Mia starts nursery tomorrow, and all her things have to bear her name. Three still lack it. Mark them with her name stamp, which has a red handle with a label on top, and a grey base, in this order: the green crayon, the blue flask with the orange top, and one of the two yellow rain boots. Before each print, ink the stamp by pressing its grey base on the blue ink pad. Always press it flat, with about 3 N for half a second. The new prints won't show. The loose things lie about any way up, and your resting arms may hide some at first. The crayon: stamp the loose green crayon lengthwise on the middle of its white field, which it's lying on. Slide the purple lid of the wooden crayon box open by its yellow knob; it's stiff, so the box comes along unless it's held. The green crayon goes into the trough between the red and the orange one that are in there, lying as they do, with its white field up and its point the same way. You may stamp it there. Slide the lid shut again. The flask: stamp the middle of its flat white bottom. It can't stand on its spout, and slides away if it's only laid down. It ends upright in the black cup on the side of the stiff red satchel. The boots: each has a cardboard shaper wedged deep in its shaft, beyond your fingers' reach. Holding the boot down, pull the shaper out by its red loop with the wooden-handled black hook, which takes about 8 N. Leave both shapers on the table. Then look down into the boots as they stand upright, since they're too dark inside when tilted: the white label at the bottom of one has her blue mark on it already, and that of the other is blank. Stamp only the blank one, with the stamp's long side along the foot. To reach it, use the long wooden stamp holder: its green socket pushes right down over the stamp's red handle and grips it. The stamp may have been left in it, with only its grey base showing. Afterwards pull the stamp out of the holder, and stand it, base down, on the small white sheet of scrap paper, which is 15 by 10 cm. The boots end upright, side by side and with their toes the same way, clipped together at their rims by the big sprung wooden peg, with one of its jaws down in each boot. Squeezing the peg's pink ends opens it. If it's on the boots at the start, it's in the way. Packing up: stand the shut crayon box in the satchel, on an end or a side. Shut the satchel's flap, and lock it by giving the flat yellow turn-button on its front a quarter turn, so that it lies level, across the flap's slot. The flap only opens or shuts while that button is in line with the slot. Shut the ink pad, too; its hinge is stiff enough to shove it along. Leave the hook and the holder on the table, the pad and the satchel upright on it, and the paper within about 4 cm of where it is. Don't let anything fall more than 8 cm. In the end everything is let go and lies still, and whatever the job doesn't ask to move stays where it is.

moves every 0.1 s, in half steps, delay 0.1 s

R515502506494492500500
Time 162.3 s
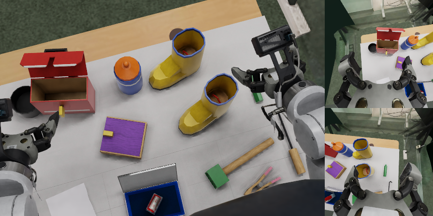C575 R553704334467554577591499540121e595702218 L434700300490555583599497513121e459698179

R530506510489482503500
R566508524478470504493
R587512532468458504493
R556498522468464502491
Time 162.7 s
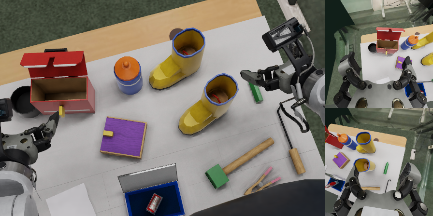C575 R558707335450562560581509558117e600700226 L434700300490555583599497513121e459698179

R508488502471470500494e574452587
R449492474478478496492e558462553
R440506461483488487495
R422530443491496479493
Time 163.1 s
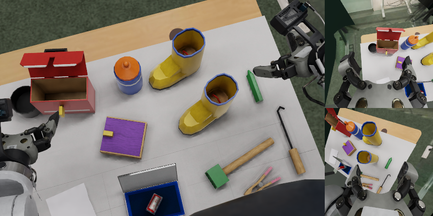C575 R556707334442572537570521568107e612693241 L434700300490555583599497513121e459698179

R421548441500506469495e507498498
R426556438502506469495e517494498
R445556445505506468500
R465540463504504478500
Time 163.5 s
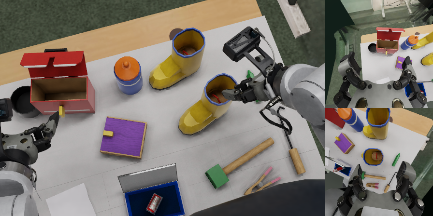C575 R543716324460583539577507564100e612693242 L434700300490555583599497513121e459698179

R468522473501500490500e512488516
R488508490e518484517
hold
hold
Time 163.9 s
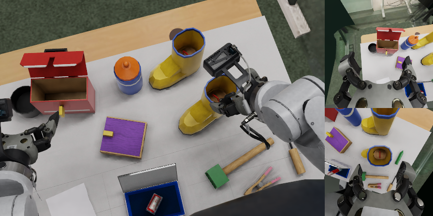C575 R539720319467585540578501563100e613692244 L434700300490555583599497513121e459698179

hold
hold
R497508503
R493516509
R487536515501498498500e506490516
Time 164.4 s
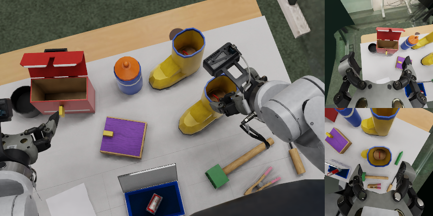C575 R539721320467585541578500563100e613692244 L434700300490555583599497513121e459698179

R482548520e503490519
R488548520
R489540516
R491526510
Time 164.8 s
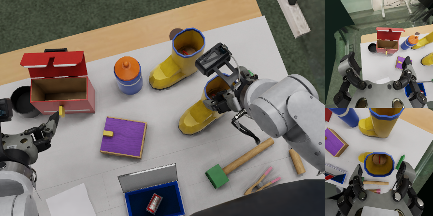C575 R536729324467585541577499563100e613691247 L434700300490555583599497513121e459698179

R494518507e506492510
R497508503500498500460e508492510
R503504503501498498460
R502502501500500500460
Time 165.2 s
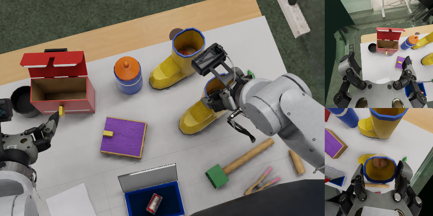C575 R534732325467585541577500564089e612690248 L434700300490555583599497513121e459698179

R502502501500500500460
R502502501500500500460
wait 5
R502488501
R502472501
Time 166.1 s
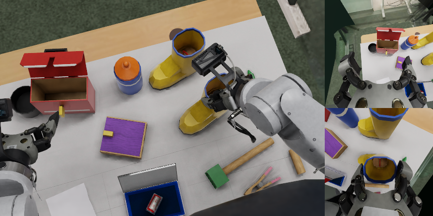C575 R534732325467585541577500564089e612690248 L434700300490555583599497513121e459698179

R502464515502474501490
R501460534503448503490
R527476582504442501490e520446570
R540486619504442499490e498438589
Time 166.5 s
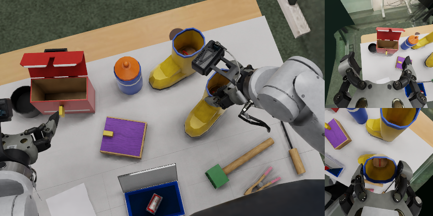C575 R534727327456585530557501582089e614686253 L434700300490555583599497513121e459698179

R538498602503452497490
R520502564502458501490
R499504525499468502490
R498502514500482500490
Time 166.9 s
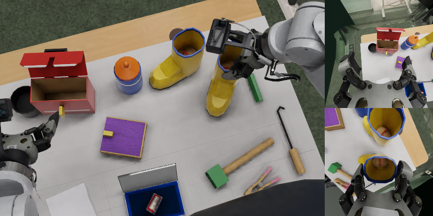C575 R539729342449585514525499597089e613678265 L434700300490555583599497513121e459698179

R494496507501492502490
R493494504e502490507
R495494503e505490505
R499494504
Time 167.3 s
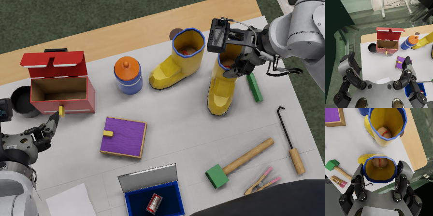C575 R539729343448585511520500598089e612676268 L434700300490555583599497513121e459698179

R497494503
R495494503
R495494503
R495494503
R495492503
R495492503
R496494501
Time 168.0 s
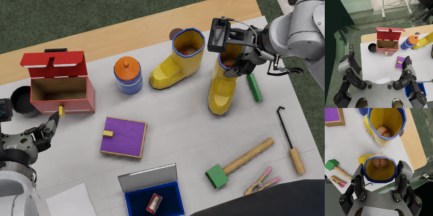C575 R539729343448585511520500598089e612676268 L434700300490555583599497513121e459698179

R496496501
R496496501
R496496501
R496496501
R496496501
R496496501
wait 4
R501504498
R499510498498498499490
R499516498
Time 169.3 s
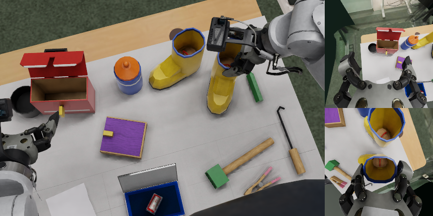C575 R538729343448585511519499598089e612676268 L434700300490555583599497513121e459698179

R498518499
R500512500
R501510498e507488506
R502508499498498499514e509488507
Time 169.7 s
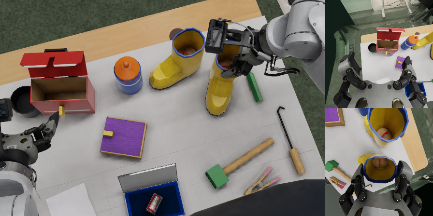C575 R537731343448585510519500598089e611676268 L434700300490555583599497513121e459698179

R508504502498500499510
R508502502500500500509
R506506500
R506506500
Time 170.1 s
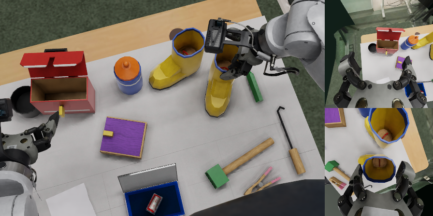C575 R537731343447584509518500598098e612675269 L434700300490555583599497513121e459698179

R507506498
R507506498
R506506500
R504506499
R506506500
R504506499
R504506499
R506506500
R506506500
R506506500
R506506500
R506506500
R504504499
R502502499
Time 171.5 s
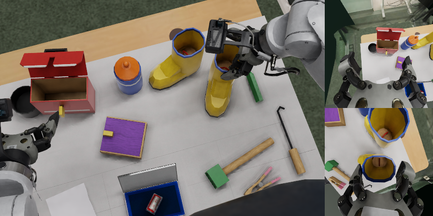C575 R538731343447584509518500598098e612674269 L434700300490555583599497513121e459698179

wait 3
R509488496
R518472497
R527438501508498500500
R531412502516494500500
R496416515541484503500
